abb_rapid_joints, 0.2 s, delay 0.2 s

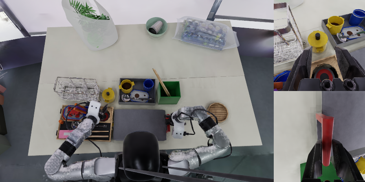R joints -50 -79 43 -10 -13 -57 61, 208 -147 76, 2 34 -94, 4 94 34, 15. L joints 5 86 2 -35 -83 20 13, 299 175 124, 80 -32 -50, -37 -93 -2, 38. Camera -26 20 1103, 37 -1 -93, -3 -100 0
T_ROB_R: MoveAbsJ [-50.2,-79.1,42.5,-10.1,-13.1,-57.4,61.2], vmax, fine, tool0;
T_ROB_R: g_MoveTo 15.1;
T_ROB_L: MoveAbsJ [4.9,85.6,1.7,-35.1,-82.9,20.0,12.7], vmax, fine, tool0;
T_ROB_L: g_MoveTo 38.4;

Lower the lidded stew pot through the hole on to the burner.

T_ROB_R: g_MoveTo 0.0;
T_ROB_L: MoveAbsJ [-14.4,84.7,-13.5,-30.7,-90.1,32.8,16.6], vmax, fine, tool0;
T_ROB_L: g_MoveTo 37.8;
